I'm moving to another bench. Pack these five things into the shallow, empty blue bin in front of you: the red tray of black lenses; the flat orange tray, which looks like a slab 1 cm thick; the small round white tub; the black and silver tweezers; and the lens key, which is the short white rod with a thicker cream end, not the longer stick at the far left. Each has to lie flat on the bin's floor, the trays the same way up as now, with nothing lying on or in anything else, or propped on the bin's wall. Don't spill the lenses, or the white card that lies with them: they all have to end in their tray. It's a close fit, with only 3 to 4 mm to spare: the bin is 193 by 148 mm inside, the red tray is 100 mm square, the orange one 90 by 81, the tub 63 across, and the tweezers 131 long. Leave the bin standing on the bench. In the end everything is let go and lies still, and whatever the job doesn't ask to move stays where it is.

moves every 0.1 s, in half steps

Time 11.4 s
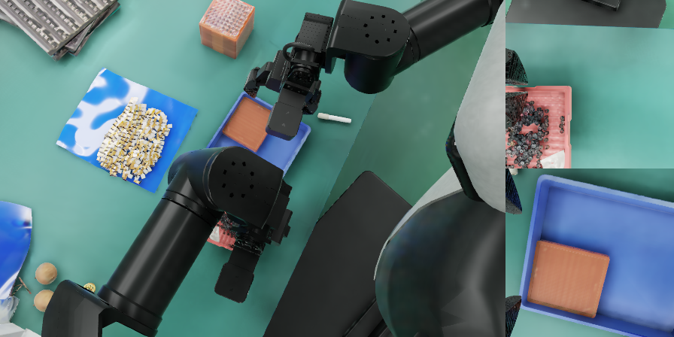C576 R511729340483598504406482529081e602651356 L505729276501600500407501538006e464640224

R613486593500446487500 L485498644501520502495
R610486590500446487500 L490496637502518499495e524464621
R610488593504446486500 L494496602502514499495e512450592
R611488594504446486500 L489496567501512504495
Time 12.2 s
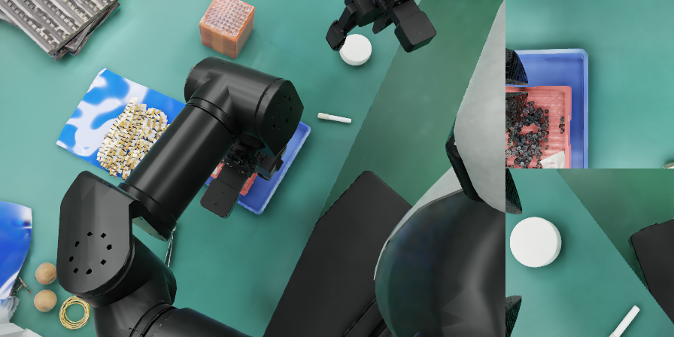C576 R552724371499600500410499456081e628625367 L503729305502600501414502551006e468631251

R521500516500490497500 L487500500
R509502511 L496500501
R503502503 L505498503
R504502502
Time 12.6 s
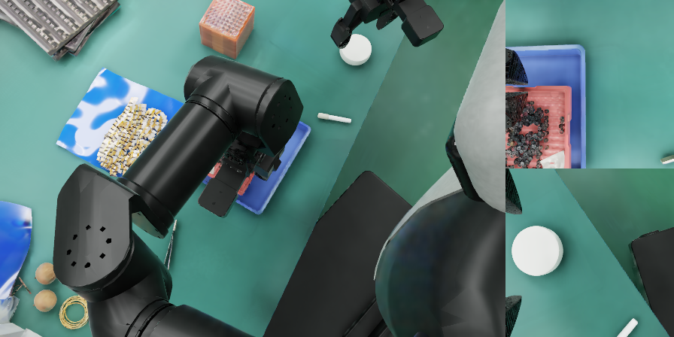C576 R554724373499600500412499452081e629624367 L502729305501600501414500552006e467629252

R504502502
R504502502
R503502500
hold
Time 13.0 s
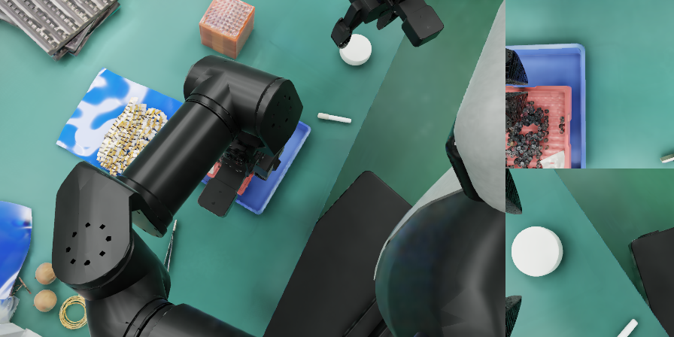C576 R554724373500600500412500452081e629624367 L501729305501600501414500551006e467628252

hold
hold
R503516500 L500516500506498495495
R504530502 L499530498513498491495
R505544496499498498500 L494524481506498495495
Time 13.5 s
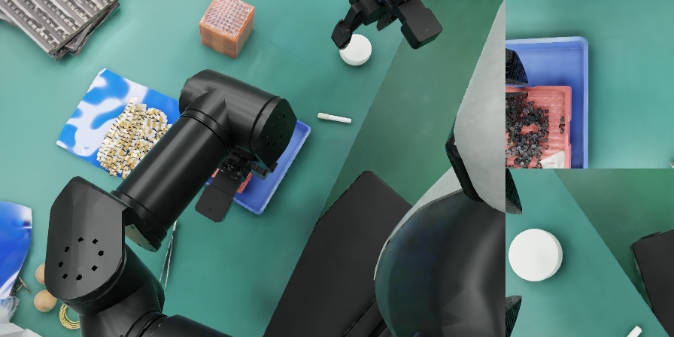C576 R555728374500600501412500452081e628625367 L501732306504600506414500551006e466629249

R503548495 L494510474e486488483
R502542493 L494514490493500504495e504486520
R500532494 L486524496487500509495
R499520496 L490518503491500508495
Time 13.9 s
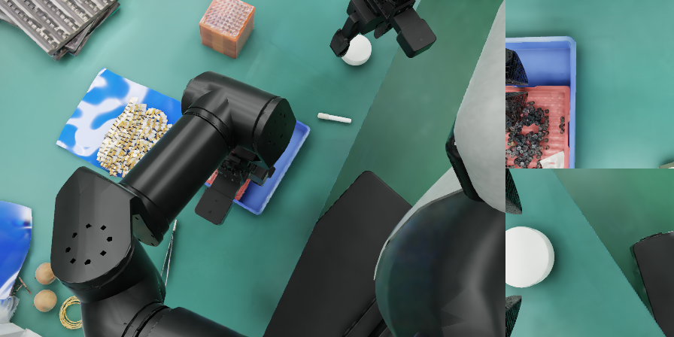C576 R556735374500600500413501451081e626628367 L500735304501600502414500550005e466628251

R499512496 L490508506
R497504497500498500460 L493504501500500500514
R496500495500498500460 L496504501500500500509e498484507
R498500494498500501460 L496502501500500500506e498484507
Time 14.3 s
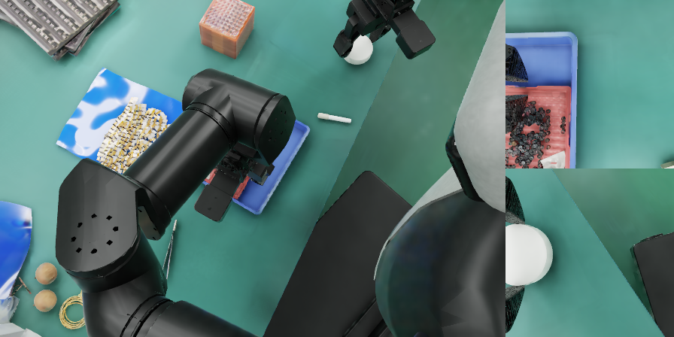C576 R556736374501600501413501451062e626629367 L499736305501600501413500550012e467627253

R498500494498500501460 L495500497
R499500496500500500460
R497500497500500500460
hold
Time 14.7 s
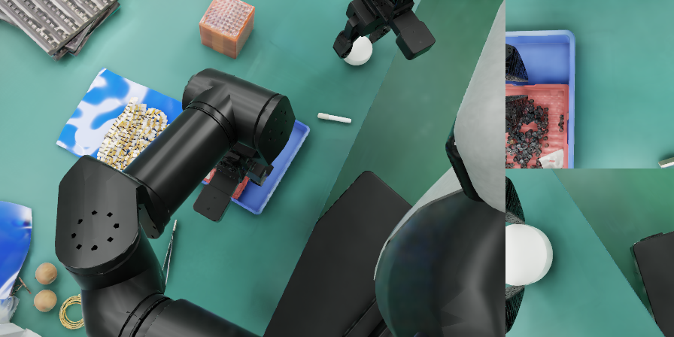C576 R556736374500600500413501451062e626629367 L499736305500600500414500550013e467626253

hold
R499486498 L500484500
R499470498 L500468500
R490458495501492502490 L485460492500498500500
R482454489501486502490 L475462479500494500500
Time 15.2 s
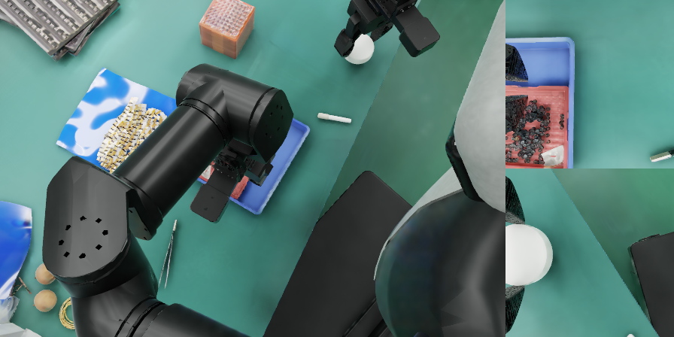C576 R555732372501600500414501449062e627627367 L498732304501600500413501550013e465624252

R462468464501470502490 L450474450501486502511
R448486447501456502490 L433486431501482502511e456472420
R427496420498440501490 L417492411500478500509e454468400
R419498411500432500490 L409490402498478501500
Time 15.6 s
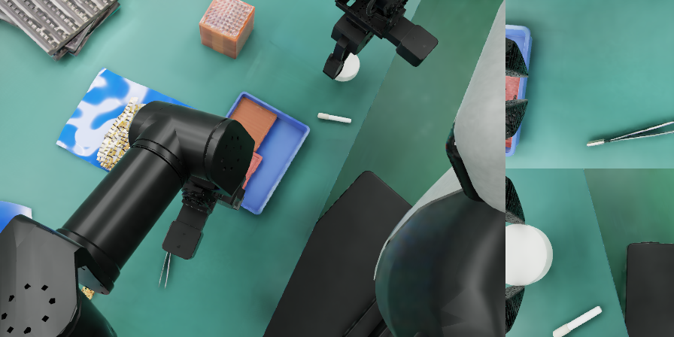C576 R545728358501600499438500421062e615630368 L484728289500600501407500538022e457618235

R412498409501430502490 L408492395498476501500
R414500411501428502490 L411492398500476500500
R414500411501428502490e380530473 L418492404499476498500
R412498409501430502490e374524463 L425492412500478500500
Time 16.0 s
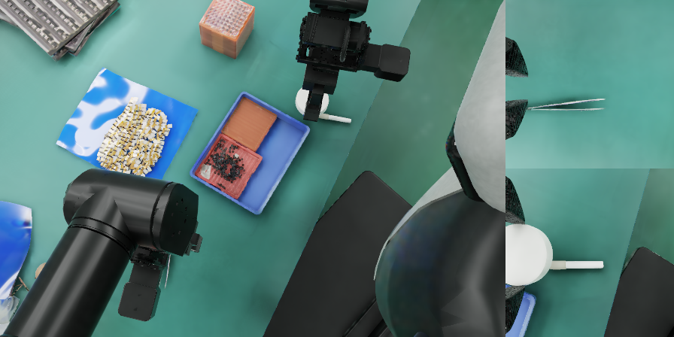C576 R528729339501600500486500401062e592636364 L466726270500600500403500522023e453614213

R418498415500438503490 L445494439500484500500
R427498426501442502490 L465496456500490500500
R447498450503460500490 L484498482
R462496464501474502490e443472485 L495500491
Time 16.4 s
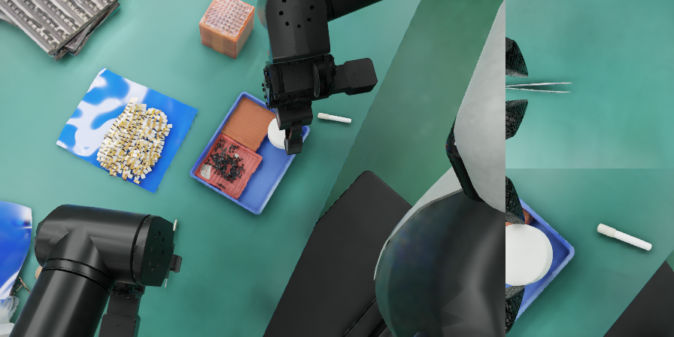C576 R517728325500600500520500402062e574638357 L460725262500600501401500516023e454612204

R484498490501488502490e472474501
R494496505503494500490
R498500507
R497500505
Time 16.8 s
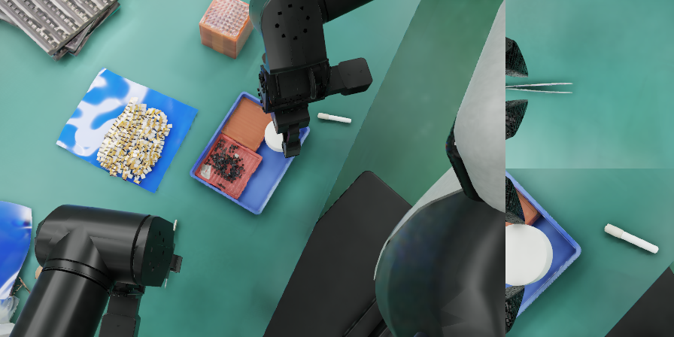C576 R515729324500600499525499403062e570634357 L460725262500600501401500516023e454612204

R497498503
R497498503
hold
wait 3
R505502503 L500514500
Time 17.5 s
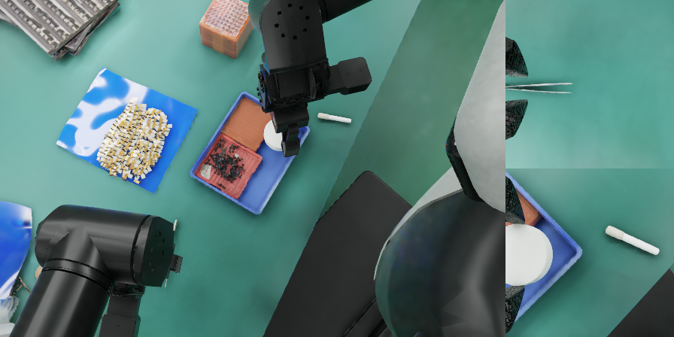C576 R515728324500600500525500403062e570634357 L460725262500600501401500516023e454612204

R509502508501502502490 L500530500
R509516508 L502544496
R507530502e497490503 L502550493
R510528497e495486507 L503544495
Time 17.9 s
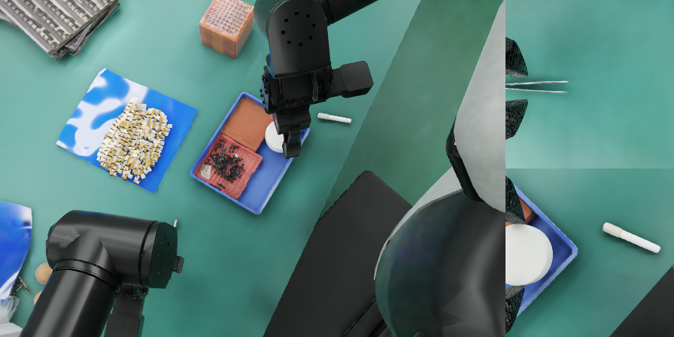C576 R516732325499600500524500403062e572634358 L460733262500600501401500516023e454615205

R516516507 L503534495
R512516505 L502520499
R507520505 L499514498
R506516500499500498514 L500506500499500498477
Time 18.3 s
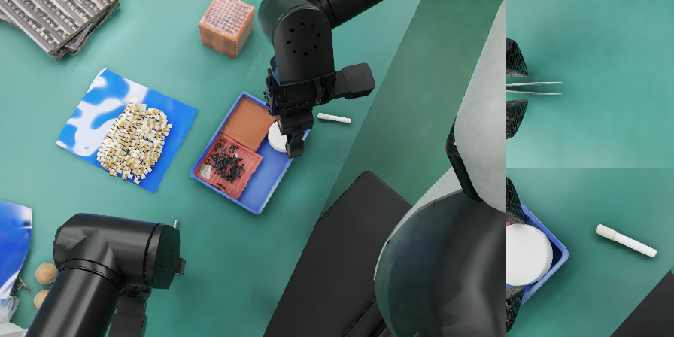C576 R517735326499600500524501403063e572633358 L460737262501600501401500516020e454617207

R504508499499500498506e493488501 L500500500497500500477
R502502499500500500505e493488504 L499500498498500501484
L498500501500500500490
L498500501500500500490
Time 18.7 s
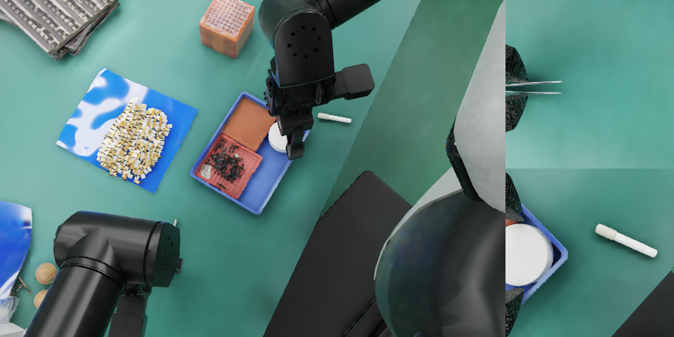C576 R517735326499600500525501403068e571632359 L460737262501600500401501517011e454617207

L497500500500500500490
hold
hold
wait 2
R503486500 L500482500
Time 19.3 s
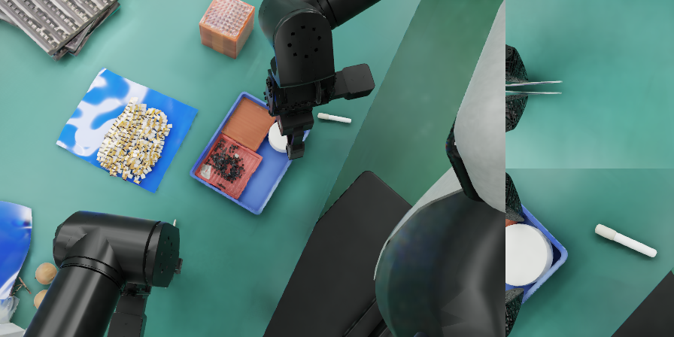C576 R518735325499600500524500403068e572632359 L460737262501600500401501517011e454617207

R504468499 L500466500
R519464510500508500500 L513454515501504502490
R532468520501518502500 L523454527501510502490
R570480530503530500460 L554472551502520499490
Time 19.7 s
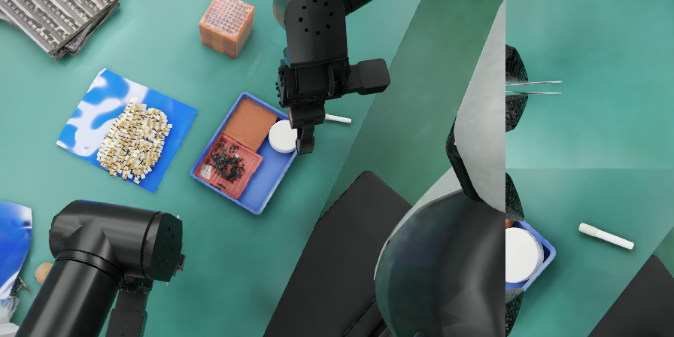C576 R522730327500600500518500402068e576630362 L462730263500600499402500519011e454614207

R597486531500538500460 L574488571503528500490
R612492533499540498464 L599498586502536499490
R608490532500540500482 L609500591502540499490
R579490522500528500493 L611502597502542499490
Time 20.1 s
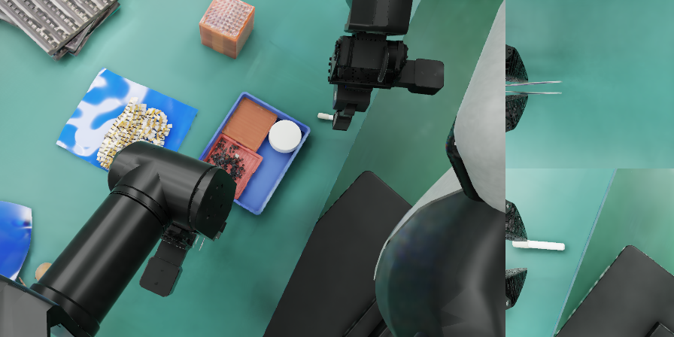C576 R544727333500600500488500401026e602629369 L481729281500600500410500544011e455617228

R553494516500518500500 L609502594500542500490
R518496509501508502500 L602502589500538500490
R507498505 L598500585500534500490
R497498503 L570500561500524500490
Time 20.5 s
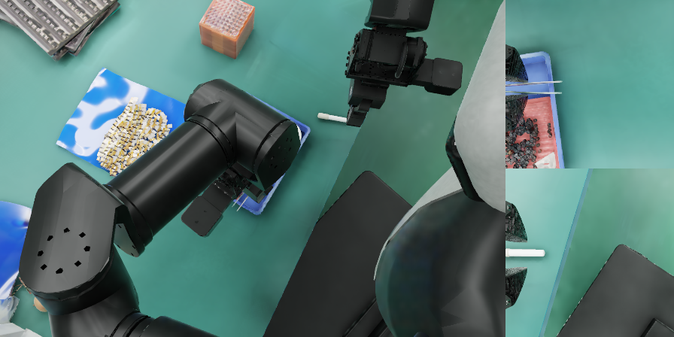C576 R549726334500600500483500402025e609627370 L498729296500600500422500563011e462620248

R497500503 L548500541502518499490
R497500505 L520500517500508500490
R497500505 L510500505
R498500504
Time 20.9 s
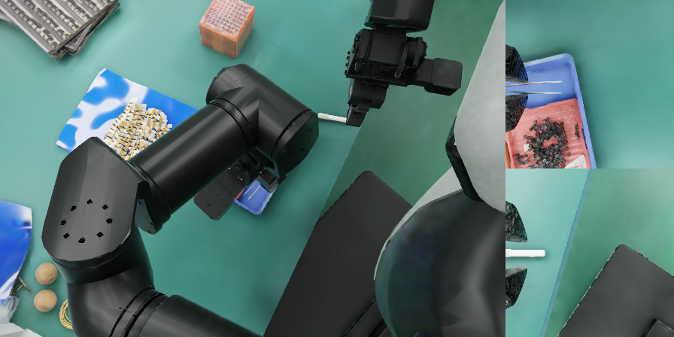C576 R549726334500600500483500402025e609627370 L504729301500600500427500568011e465620255

hold
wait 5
R500514500 L495502497500504500490
R500528500 L489506491500506500490
R502542499 L491512489
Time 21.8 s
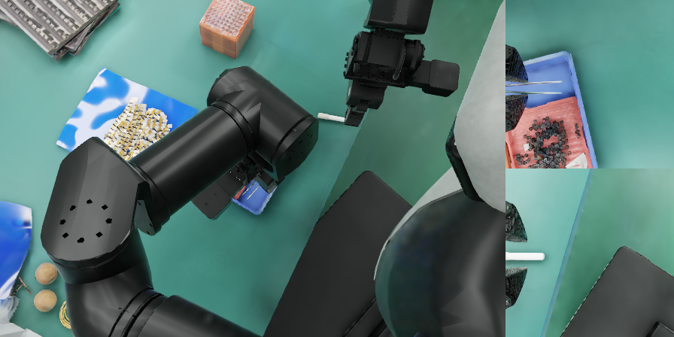C576 R549730336500600501482501402025e609629369 L504730301500600500429500570011e465620255

R503548497497502500500 L496516493
R505540496 L502518499
R503532495 L503520500
R500520494 L502522499
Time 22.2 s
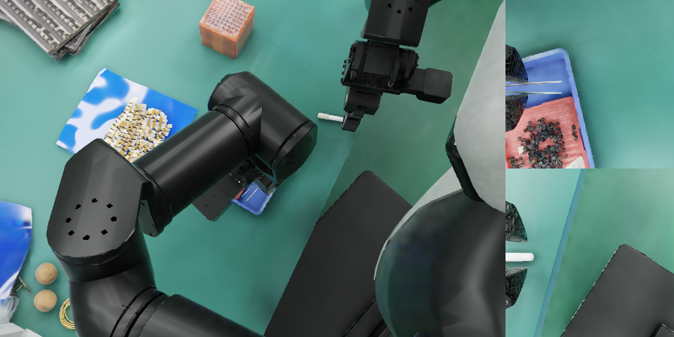C576 R549737336500600500481500402025e608632368 L504733301500600500429500570011e466621255

R502512496 L502524496
R500504497500498500476 L500520494
R499500496500498500476 L500514494
R499500496499500498484 L499508496500500500514
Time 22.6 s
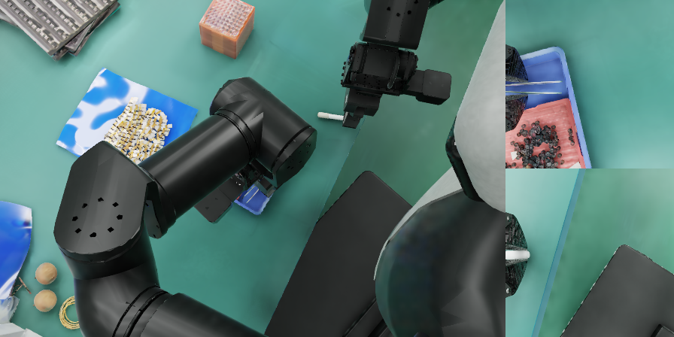C576 R549738336500600500482500402008e608632368 L504736300500600500429500570011e466623255

R499500496499500498494 L500506497500500500506
R499500498500500500494 L499504498
R499500498500500500494 L499504498
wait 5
R500482500 L500482497
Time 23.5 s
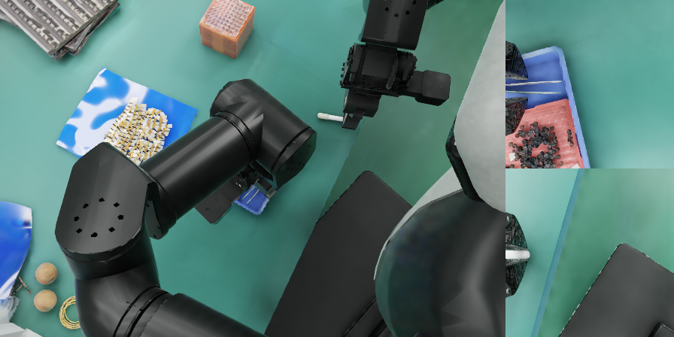C576 R549738335500600500482500402008e607632368 L504736300500600500429500570017e466622254

R500466500 L500464497
R487456498501490502493 L483446486
R475454492501480502493 L464440473
R447470477500458503494 L435438442500500500540
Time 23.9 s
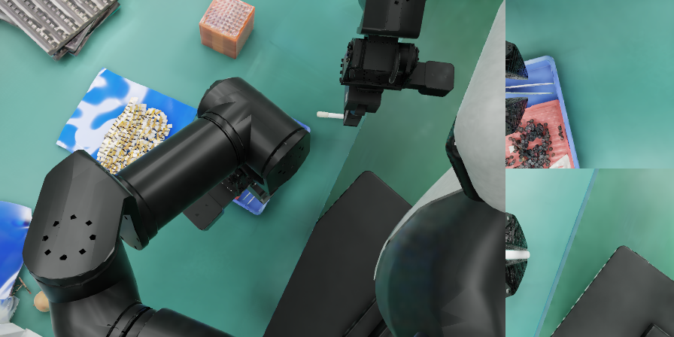C576 R546730333501600500493500400008e603630369 L500727295501600500429501571021e461616248

R425490467500442503493 L420438421502500499540
R410500461501430502494 L411440410501498502540
R405500460501426502493 L418444412500498500540e467426384
R401498458501424502494 L440458438500500500538
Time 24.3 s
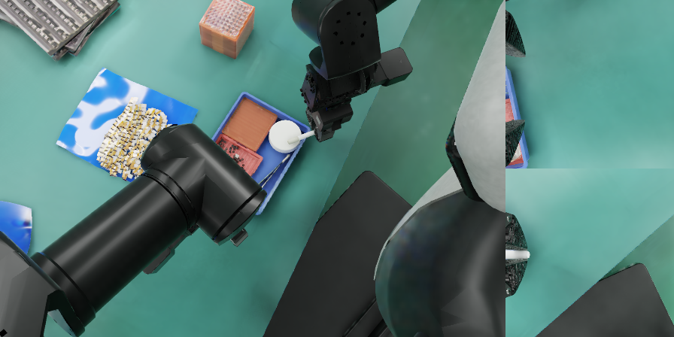C576 R530730325500600500543500410008e580629364 L484716279501600500429501570071e453604229

R403496457501424502494 L457470455501500502527
R408496457501428502494e387434459 L482484479500500500514
R420498461503430500494e397416459 L494494492500498500505
R446498486506448500493
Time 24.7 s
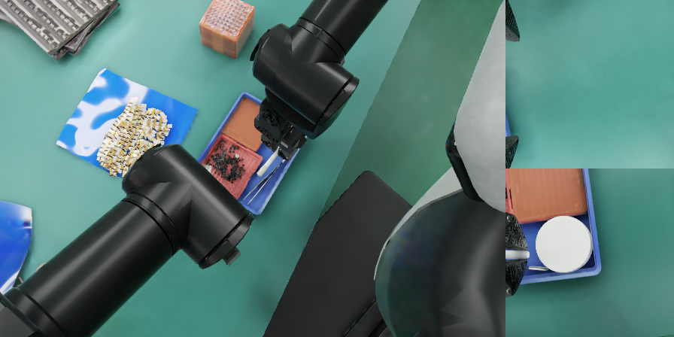C576 R512730315499600499580500440008e559620356 L480713275501600500429501570092e452600222

R469500497504468499493
R487502503502486499493
R494500502
hold
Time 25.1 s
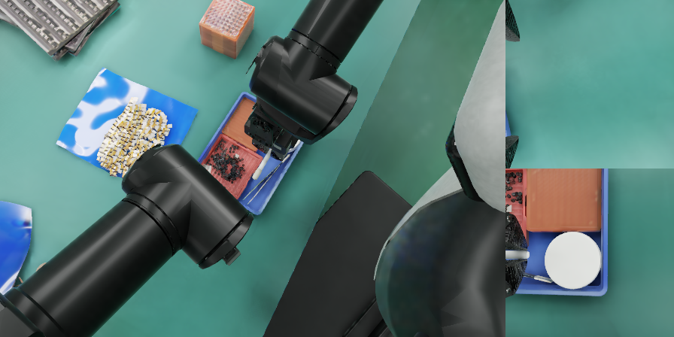C576 R509730315500600500586500449008e555615353 L480713275501600500429501570092e452600222

hold
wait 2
R504502505
R508502512500502500493
R508514509
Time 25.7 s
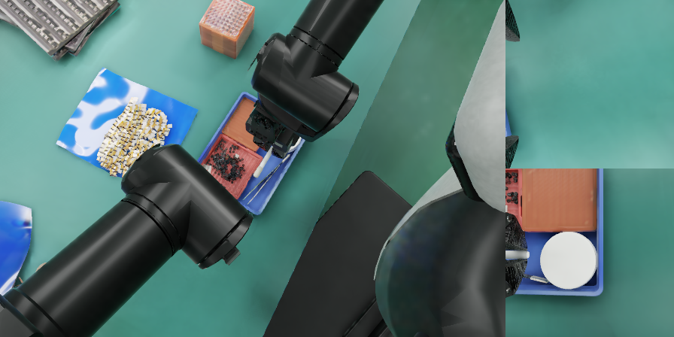C576 R510730317500600500586500448008e556616354 L480713275501600500429500570092e452600222

R503524503
R503532497
R505532496e505534493
R503522497e507530496
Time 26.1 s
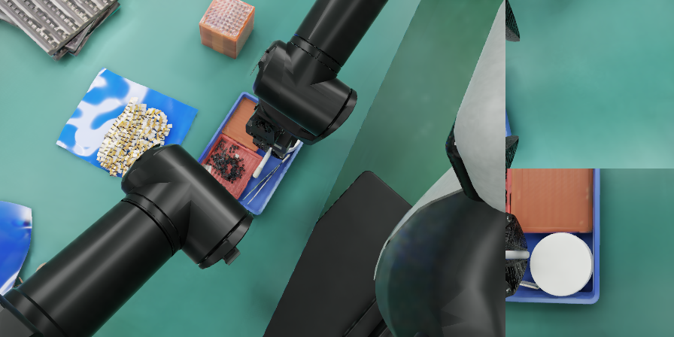C576 R510735317499600500586501449008e556619353 L480713275501600500429500570092e452600222

R505516493
R500508497500502500514
R500506497500500500507
R502502496
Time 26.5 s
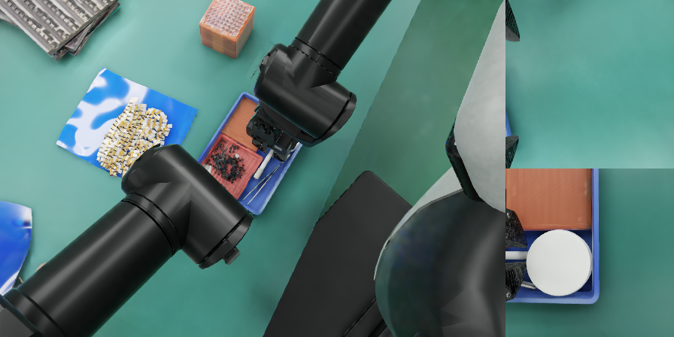C576 R510737317500600500585500448014e557621353 L480713275501600500429500570092e452600222

R502502496
R502500496
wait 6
R500484500
R500470500
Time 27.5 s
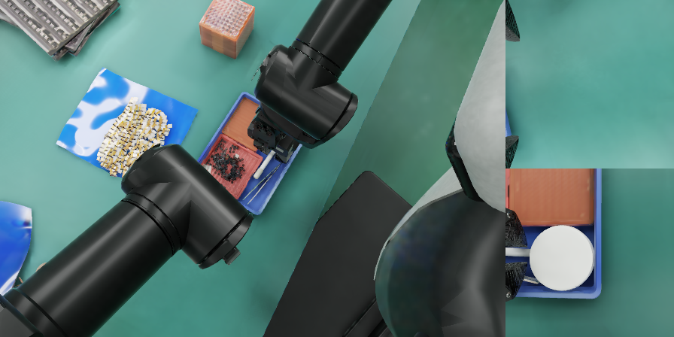C576 R511736316500600500586500448014e557620353 L480713275501600500429500570092e452600222

R502448512
R510436521
R529442544501502502540
R547452562501500502540
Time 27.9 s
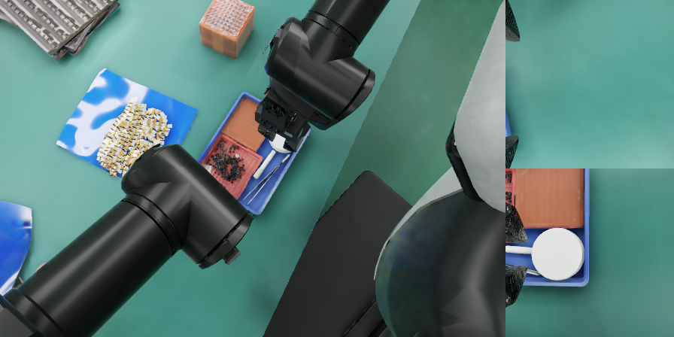C576 R514726319500600499586500448023e560614358 L480713275501600500429500570092e452600222

R570456582501500502540
R576454590501500502540
R575456588502502499540
R569458581500502500529
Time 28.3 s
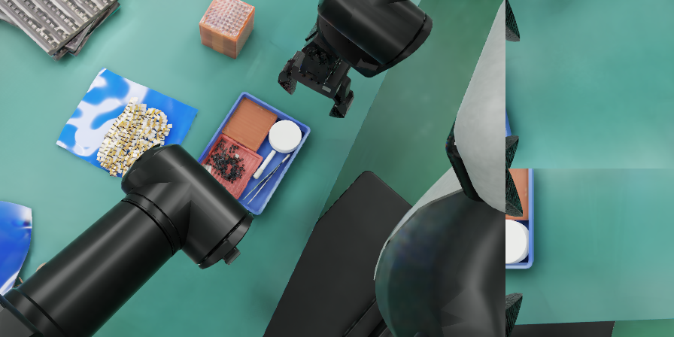C576 R530717337500600499586499448082e579602370 L480713275501600500429500570092e452600222

R550470559501500502516
R536480543503500500506
R514490517
R503496510
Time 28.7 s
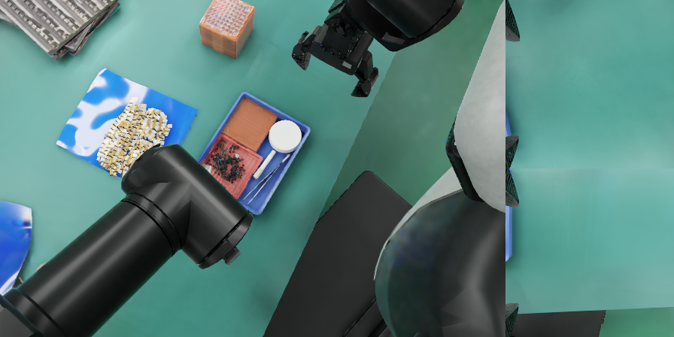C576 R536713344500600500586500448093e588597373 L480713275501600500429500570092e452600222

hold
hold
hold
hold
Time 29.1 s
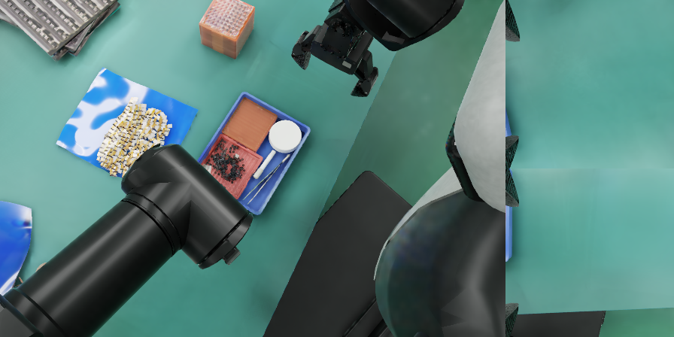C576 R536713344500600500586500448093e588597373 L480713275501600500429500570092e452600222

hold
hold
hold
hold
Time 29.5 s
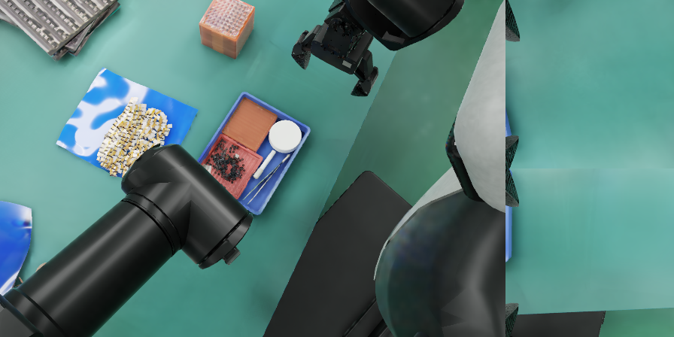C576 R536713344500600500586500448093e588597373 L480713275501600500429500570092e452600222

hold
hold
hold
hold
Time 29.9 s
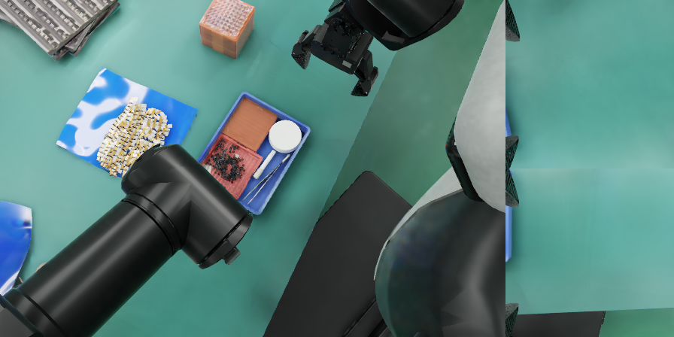C576 R536713344500600500586500448093e588597373 L480713275501600500429500570092e452600222

done
